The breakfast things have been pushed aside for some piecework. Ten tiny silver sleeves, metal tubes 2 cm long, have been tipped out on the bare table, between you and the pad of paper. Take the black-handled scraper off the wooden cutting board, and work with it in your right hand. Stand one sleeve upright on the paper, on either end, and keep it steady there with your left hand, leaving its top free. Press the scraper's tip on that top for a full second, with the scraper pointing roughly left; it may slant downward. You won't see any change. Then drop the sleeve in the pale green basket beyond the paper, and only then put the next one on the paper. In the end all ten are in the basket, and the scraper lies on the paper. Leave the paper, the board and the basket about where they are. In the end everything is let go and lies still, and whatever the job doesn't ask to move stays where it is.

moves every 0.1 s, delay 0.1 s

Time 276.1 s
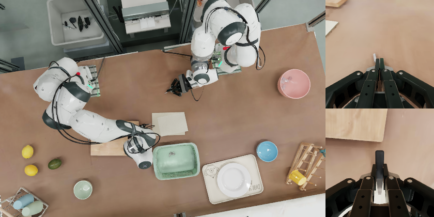C586 R470831242490582557487443581013e403702263 L511842302416550480477499597004e565694350

L501501498
L501501498
L501492498500499498497
L501483498501499496497
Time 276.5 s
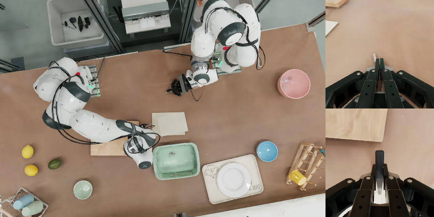C586 R470831242490582557487443581013e403702263 L511842302416550480477499597004e566694350

L497476486506498493497
L493469476510498491497e540471495
L489467479512501493497e537473496
L486470483513505494497
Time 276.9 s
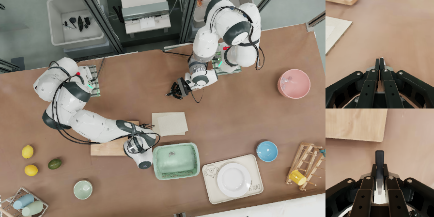C586 R470831242490582557487443581013e403702263 L511837291421555474466496594004e570691348

L487478484514507494497
L488484481514507493497
L491489486510508493497
L492489481509508492497
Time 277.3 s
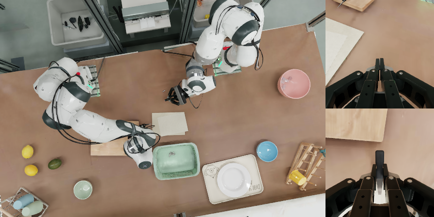C586 R470831242490582557487443581013e403702263 L507832283422558478462485591004e574688346

L493490477510508492497
L492489470511507491497
L495492475508507491497
L495494472507506490497
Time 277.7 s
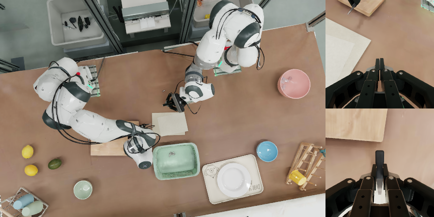C586 R470831242490582557487443581013e403702263 L504828274423561483460475588004e575688343

L494496471508506489497
L493496467509506488497
L495499473506506488497
L499502483519491491497
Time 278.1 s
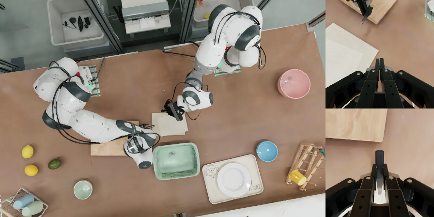C586 R470831242490582557487443581013e403702263 L500824262424564487456465583004e574689340

L503506496534477494497
L504507504545466497497
L505505505550461499497
L506503503552459500497e512495487
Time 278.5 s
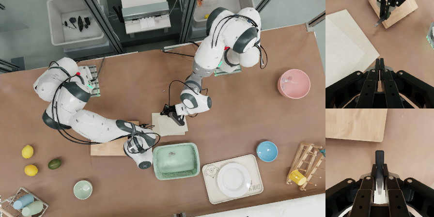C586 R470831242490582557487443581013e403702263 L499825261426566487435435539004e572691337

L506500502551460500497e514494487
L506497501536473499497
L506492501536473499497
L505491503540468500497
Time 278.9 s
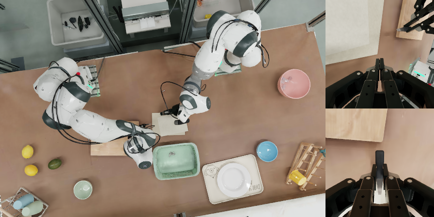C586 R470831242490582557487443581013e403702263 L500828260427567487438426474004e573691334

L505490505547462501497
L505490506550459502497
L505490505551458502497
L506490504552457502497
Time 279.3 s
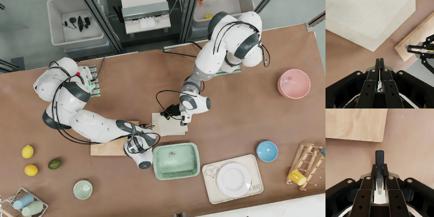C586 R470831242490582557487443581013e403702263 L499828260427567487472454416004e574691332

L506494493539470494497
L506498481527484485497
L504501470517494479497
L503505461511498475497e488513487
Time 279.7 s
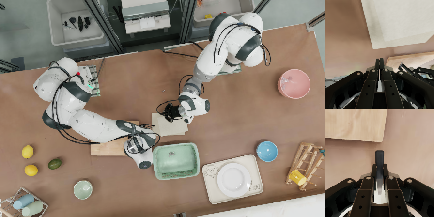C586 R470831242490582557487443581013e403702263 L500827258433574493502493400004e574691330

L503513461506501475497e481519486
L503520463503502476497
L503524472499504482497
L503526481497506486497
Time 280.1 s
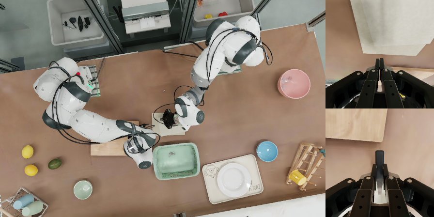C586 R470831242490582557487443581013e403702263 L499830250445584499509504400004e571695327

R507507501 L505522489495508489497
R512512502 L506515492495508490497
R515516502 L505506492495508492497
R514516501 L505502492495508493497
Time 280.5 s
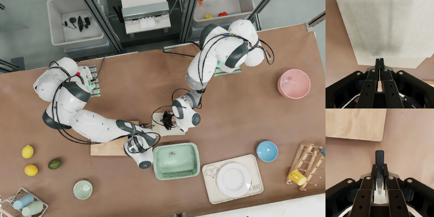C586 R471831243489582557487442581013e403702263 L500838249449586500509505400004e566699325

R512515498 L505501492495508494497
R511513496 L505502492494508494497
R511511495 L505503492494508494497
R512510494 L504504492494508494497
